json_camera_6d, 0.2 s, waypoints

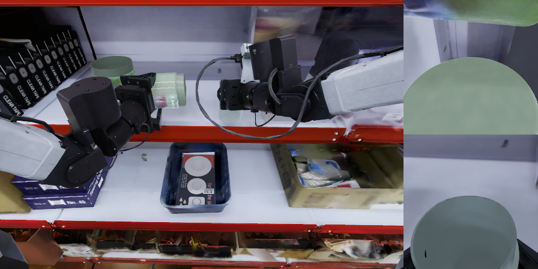R 80 -109 523, -31 -24 92, 95 -8 30, 68. L -114 -99 477, 28 -61 74, -3 -78 -63, 80. Camera 332, 0 -77 -64
{"right": {"position": [0.080, -0.109, 0.523], "rotation": [-0.004, -0.966, -0.258, 0.952, -0.083, 0.296], "gripper": 0.068}, "left": {"position": [-0.114, -0.099, 0.477], "rotation": [-0.960, -0.150, 0.239, -0.034, -0.779, -0.626], "gripper": 0.080}}

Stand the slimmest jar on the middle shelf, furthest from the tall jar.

{"right": {"position": [0.083, -0.113, 0.520], "rotation": [-0.125, -0.947, -0.297, 0.954, -0.197, 0.226], "gripper": 0.028}, "left": {"position": [-0.114, -0.099, 0.477], "rotation": [-0.959, -0.150, 0.239, -0.034, -0.779, -0.626], "gripper": 0.040}}
